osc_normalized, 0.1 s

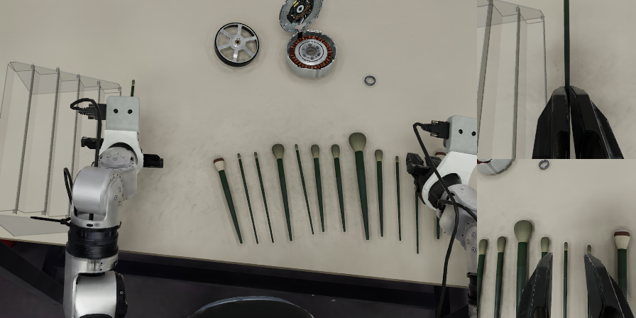R 356 -290 77, 80 2 -60, -13 -97 -21, 27. L 426 172 87, 73 4 -68, -7 -99 -13, 3. Camera 0 4 849, 44 -1 -90, -7 -100 -2

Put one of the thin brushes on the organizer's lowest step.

[-0.006, -0.033, -0.017, -0.035, 0.020, -0.012, 0.33, 0.006, 0.014, -0.016, 0.038, 0.013, 0.018, 1.00]
